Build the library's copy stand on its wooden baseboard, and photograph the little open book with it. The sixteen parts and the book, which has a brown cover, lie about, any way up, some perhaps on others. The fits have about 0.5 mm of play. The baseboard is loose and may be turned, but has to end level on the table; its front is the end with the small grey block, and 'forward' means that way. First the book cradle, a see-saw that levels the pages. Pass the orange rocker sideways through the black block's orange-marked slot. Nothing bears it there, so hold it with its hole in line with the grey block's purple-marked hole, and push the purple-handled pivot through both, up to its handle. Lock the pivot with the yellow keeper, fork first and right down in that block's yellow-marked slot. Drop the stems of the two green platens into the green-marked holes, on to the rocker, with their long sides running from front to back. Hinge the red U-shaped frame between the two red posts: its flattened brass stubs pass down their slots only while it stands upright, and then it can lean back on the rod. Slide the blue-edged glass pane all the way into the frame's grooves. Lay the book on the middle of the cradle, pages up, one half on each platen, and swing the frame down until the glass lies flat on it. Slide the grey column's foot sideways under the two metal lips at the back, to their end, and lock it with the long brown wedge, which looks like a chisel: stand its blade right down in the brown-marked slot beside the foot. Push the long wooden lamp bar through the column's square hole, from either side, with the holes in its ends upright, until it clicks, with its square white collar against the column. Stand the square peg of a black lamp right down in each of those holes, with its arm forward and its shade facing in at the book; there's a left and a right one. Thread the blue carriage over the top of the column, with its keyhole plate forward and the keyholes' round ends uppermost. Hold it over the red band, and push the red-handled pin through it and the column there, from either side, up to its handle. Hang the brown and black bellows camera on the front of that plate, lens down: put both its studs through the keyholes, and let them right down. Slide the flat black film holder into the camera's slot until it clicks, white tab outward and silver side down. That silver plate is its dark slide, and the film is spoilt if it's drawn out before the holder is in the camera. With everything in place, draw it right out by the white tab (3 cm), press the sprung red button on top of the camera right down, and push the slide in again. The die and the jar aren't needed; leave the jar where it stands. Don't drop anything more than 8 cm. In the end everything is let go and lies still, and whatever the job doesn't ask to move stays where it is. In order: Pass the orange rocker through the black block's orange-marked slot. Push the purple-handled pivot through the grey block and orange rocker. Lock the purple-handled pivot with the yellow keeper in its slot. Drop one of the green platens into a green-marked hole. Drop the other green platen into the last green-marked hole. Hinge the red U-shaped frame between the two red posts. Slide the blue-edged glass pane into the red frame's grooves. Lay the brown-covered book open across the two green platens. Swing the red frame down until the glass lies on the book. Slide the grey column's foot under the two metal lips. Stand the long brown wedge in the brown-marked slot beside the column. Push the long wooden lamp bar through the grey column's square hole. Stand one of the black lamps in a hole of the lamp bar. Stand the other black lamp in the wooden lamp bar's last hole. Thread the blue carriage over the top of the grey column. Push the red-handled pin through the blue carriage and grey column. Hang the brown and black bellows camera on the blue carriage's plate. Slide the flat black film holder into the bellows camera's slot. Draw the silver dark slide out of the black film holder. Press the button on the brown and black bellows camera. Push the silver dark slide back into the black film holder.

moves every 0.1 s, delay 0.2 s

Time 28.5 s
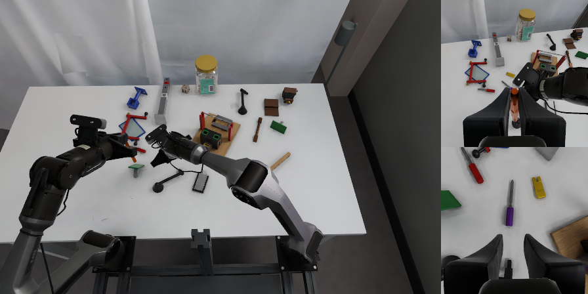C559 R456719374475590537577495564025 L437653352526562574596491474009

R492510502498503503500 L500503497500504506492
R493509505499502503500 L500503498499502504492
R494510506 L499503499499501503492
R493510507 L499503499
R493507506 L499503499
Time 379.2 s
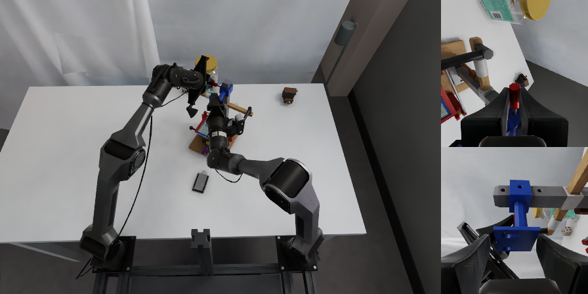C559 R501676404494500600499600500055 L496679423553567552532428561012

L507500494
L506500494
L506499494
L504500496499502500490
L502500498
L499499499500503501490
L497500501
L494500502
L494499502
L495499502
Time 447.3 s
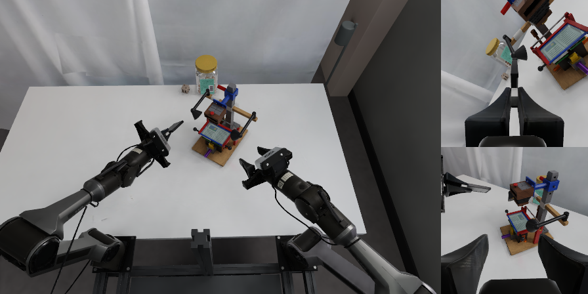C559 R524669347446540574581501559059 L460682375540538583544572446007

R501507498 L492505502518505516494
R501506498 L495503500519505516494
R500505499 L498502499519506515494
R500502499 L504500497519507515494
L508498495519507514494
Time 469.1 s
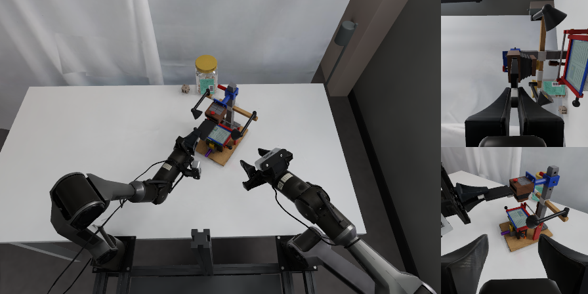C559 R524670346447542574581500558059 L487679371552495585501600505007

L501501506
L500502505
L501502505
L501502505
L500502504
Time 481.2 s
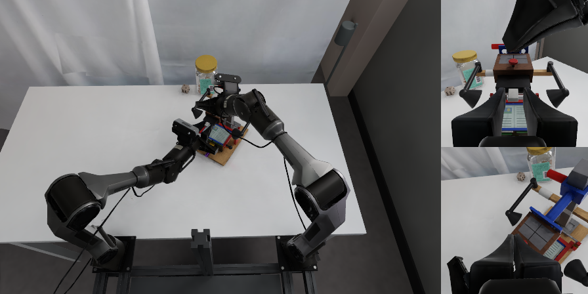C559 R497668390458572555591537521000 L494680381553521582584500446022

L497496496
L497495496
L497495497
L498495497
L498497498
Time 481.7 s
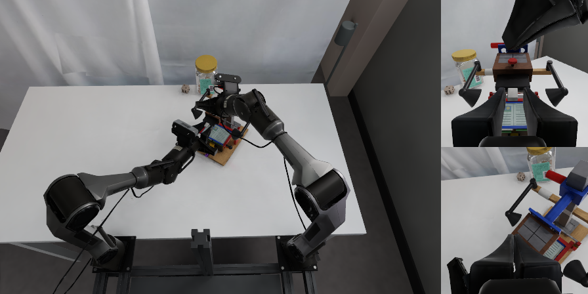C559 R497668390458572555591537521000 L494680380554521582584499445022

L499498499
L499498499
hold
hold
hold
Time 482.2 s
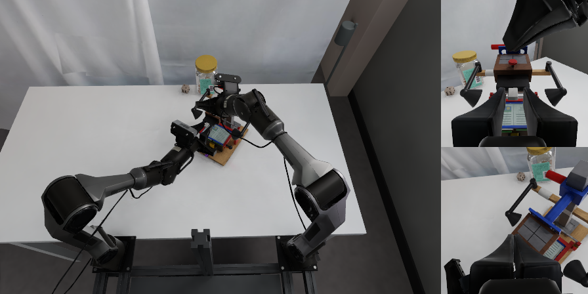C559 R497668390458572555591537521000 L493680380554520582584500445022

hold
hold
L500500500500500500478
L500500500500499500478
L500500500500500500490
L500500501500500500490
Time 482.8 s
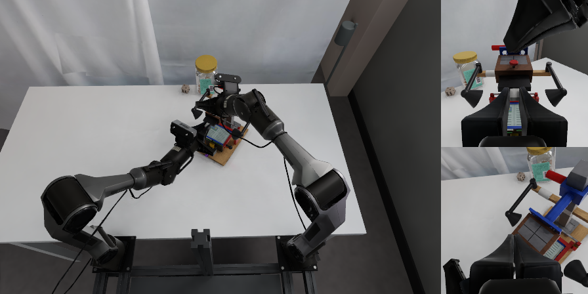C559 R497668390458572555591537521000 L493679380554519582584500445011

L500500501500500500490
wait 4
L499500495
L498499491
L495500489
L495500488
L497500492
L497500492
L496500492
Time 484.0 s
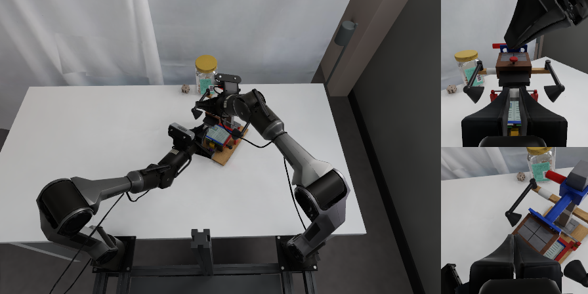C559 R497668390458572555591537521000 L491680377554520582584500445011

L496500492
L496500492
L496501492
L496501493
L497501495
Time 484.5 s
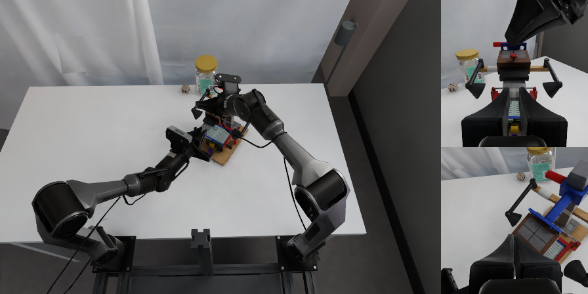C559 R497668390458572555591537521000 L490680374554520582584500445011

L499500497
hold
hold
hold
L498500498
L498500497
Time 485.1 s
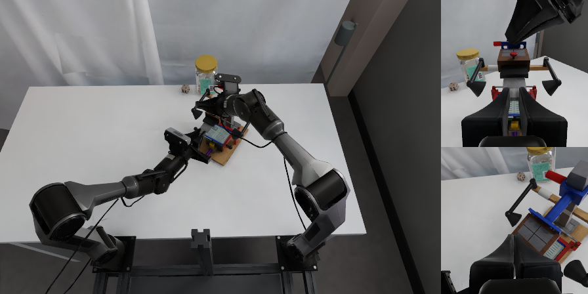C559 R497668390458572555591537521000 L489680373554519582584500445011

L498500498
hold
hold
hold
R501503500 L500500500500499500514
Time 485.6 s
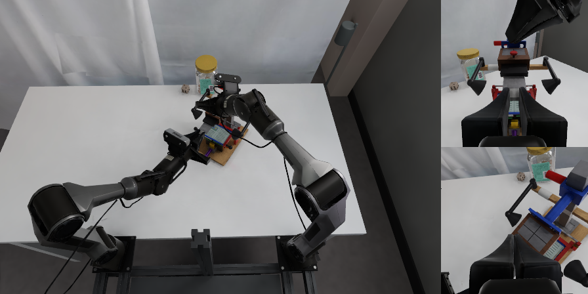C559 R497668390458572555591537521000 L488680373554519582584500445011

R501506501 L500500500500499500512
R501509501 L500500500500500500508
R501512500501500500500
R501510499
R501509499
R501508499
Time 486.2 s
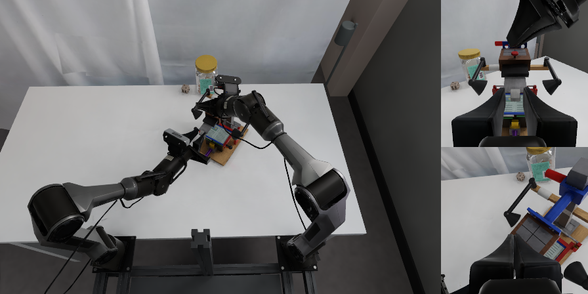C559 R497670390458572556591537521000 L488680373553519582584499446022

R501506499
R502507499
R502507499
R502508499
R502510499
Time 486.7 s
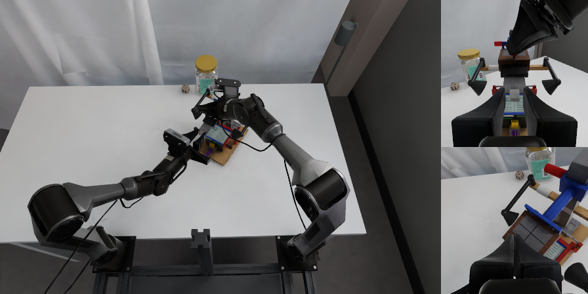C559 R497673391458571556591537521000 L488680372554519582584500445022

R502512498
R503513497
R503514497497500499500
R503516496497500499500
R503516495497499498500
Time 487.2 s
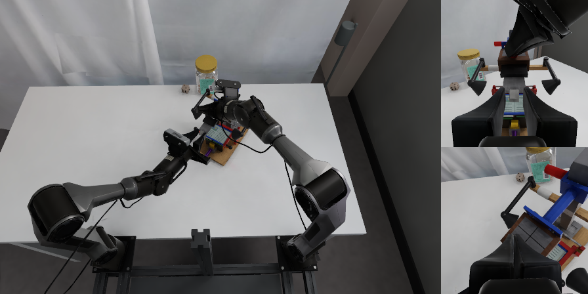C559 R497674392457570558590538522000 L489680372554519582584500445022

R503515495497499498500
R503515494496499497500
R503514493496500497500
R503514493496500498500
R503514493495500498500
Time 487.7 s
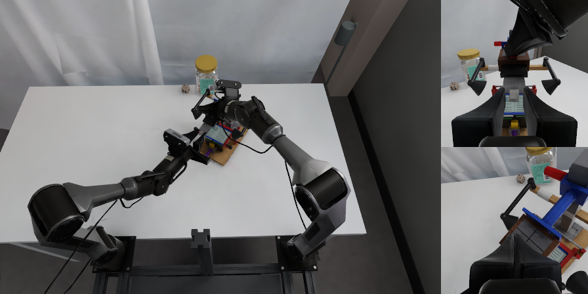C559 R497675392456569558590538522000 L489680372554519582584500445022

R502513493495500498500
R502513493496500497500
R500500500500500500500
R500500500
hold
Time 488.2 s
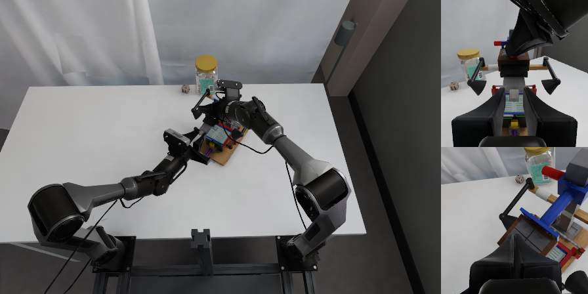C559 R497675393457568559590539522000 L489680372554519582584500445022

R500502499
R500495496498499498500 L500500500500500500478
R500489494498499498500 L500500500500500500478
R500477491497499497500 L500500500500500500490
R500468489497499498500 L500500500500500500490
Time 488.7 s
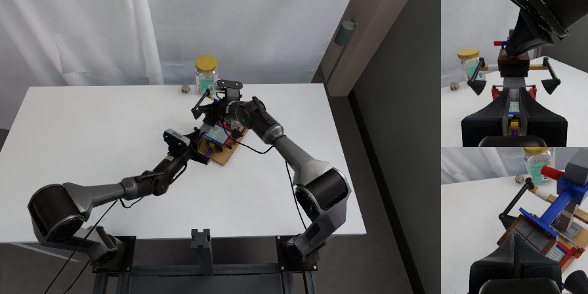C559 R498675392457569558590538521000 L489680372554519582584500445011

R509462490501498497500 L500500500500500500490
R519459495507498497500
R530459499515495496500 L501500502
R539461501521494494500 L502500504
R530470503519495496500 L502500504
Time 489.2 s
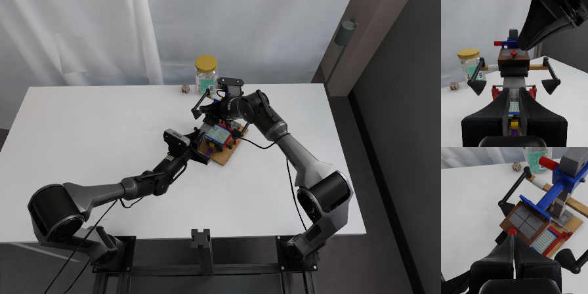C559 R501670386460576551592533522000 L488680372554519582584500445011

R517473491520493499500 L504500506
R509473479522490501500 L506500509
R505473481519491502500 L506500509
R502474478519492504500 L506499509
R500476473520491505500 L506500509
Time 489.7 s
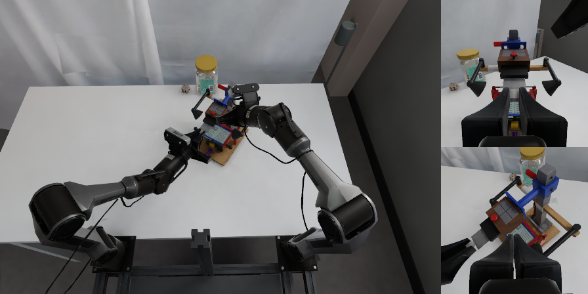C559 R512666380460569560591521537000 L489680374554519582584500445011

R499478472519492506500 L506500509
R500479470520492506500 L506500509
R502482468520493507500 L506499509
R503483470519493507500 L506499509
R505487471519494507500 L506500509
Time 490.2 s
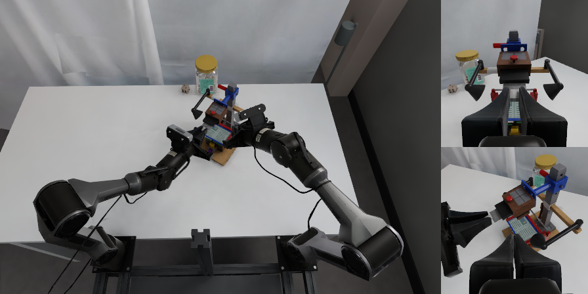C559 R514665366451558565585515551000 L491679376554519582584499445011

R506490471520495507500 L506500510
R507491473519497507500 L506500509
R505487484516498506500 L505500507
R506485489514499506500 L504500505
R506485492514500506500 L503501504
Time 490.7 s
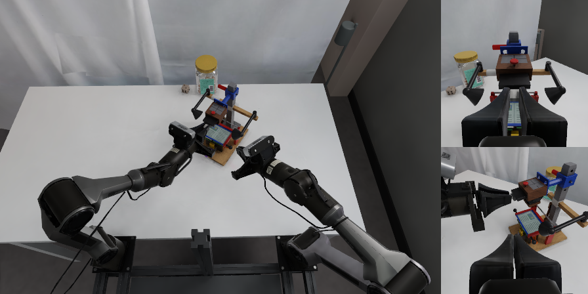C559 R516670351443545568579508561000 L492679378554519582584499445011

R506487492513500505500 L503501504
R505486494512500505500 L503500503
R504484496511500505500 L502501503
R502482497511500505500 L502501502
R502482497510500505500 L501501501
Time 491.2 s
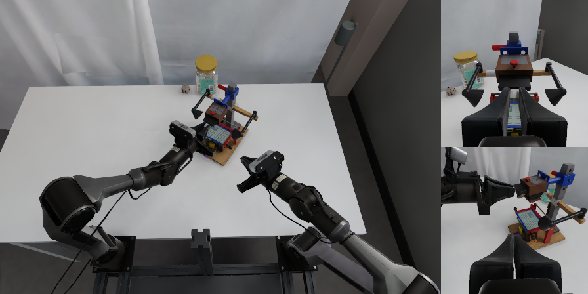C559 R519674346441539571578504563000 L493679379554519582584499445011

R502482497510500505500
R502482497510500505500
R501481498510500506500
R499480500509500505500
R498478502508500505500
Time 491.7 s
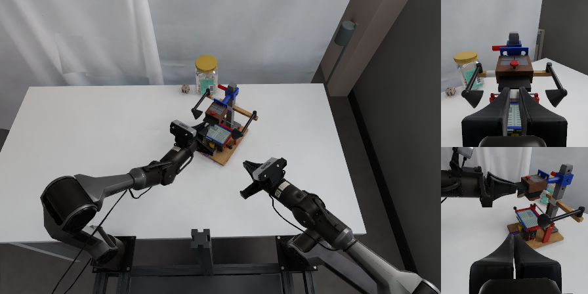C559 R521676343440535572577501563000 L493679380554519582584499445011

R498477503507500505500
R498477503507500505500
R498477503507500505500
R498480502506500504500
R498484502504500503500
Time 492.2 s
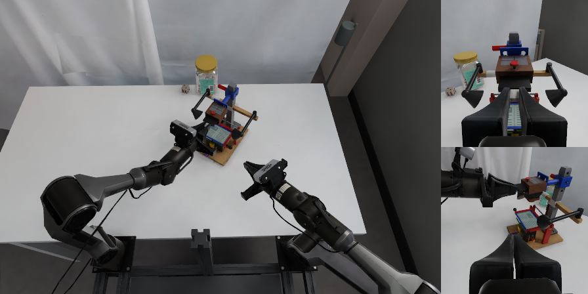C559 R521675343440533573577500564000 L493679380554519582584499445011

R498490501502500502500
R499495501
hold
hold
hold
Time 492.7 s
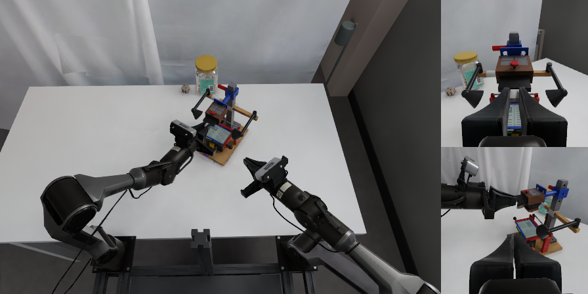C559 R521670343439527574577500564000 L493679380554519582584499445011

R500501500500500500540 L500500500500499500514
R500501500500500500540 L500500500500499500514
R500501500500500500533 L499500501500499500510
R500501500500500500514 L500497500
L500496500
L500496500
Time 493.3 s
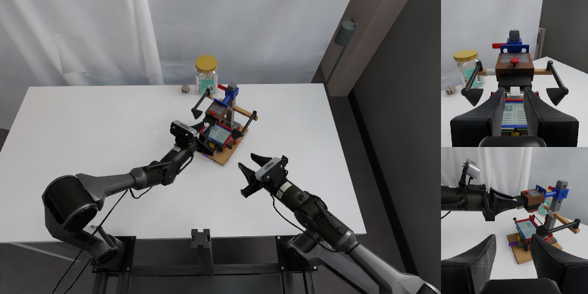C559 R521670343439527574577500564042 L493680380553520582584499446023

L500496500
L501497500
L504496502
L507496505500500500500
L505497504
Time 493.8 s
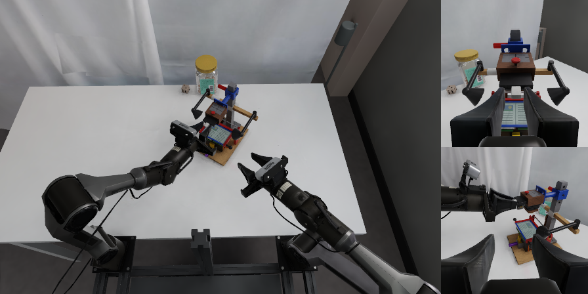C559 R521670343439527574577500564044 L493680380553520582584500446023

L503502502
L502505500
L502505500
L496503491
L491502485
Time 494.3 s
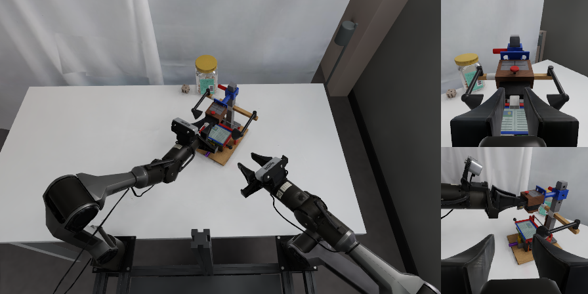C559 R521670343439527574577500564044 L494678381553519583584500446023

L488500481
L490499485
L491499487
L491500488
L491501488
